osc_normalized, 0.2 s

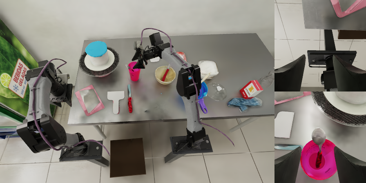R 473 -2 172, -1 93 -37, 99 5 10, 60. L 201 371 180, 13 0 -99, 2 -100 0, 50. Camera -169 12 890, 51 -3 -86, -6 -100 0

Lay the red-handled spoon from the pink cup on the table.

[0.004, 0.055, -0.032, -0.021, -0.043, 0.031, -0.14, 0.000, 0.000, 0.000, 0.000, 0.000, 0.000, -0.15]
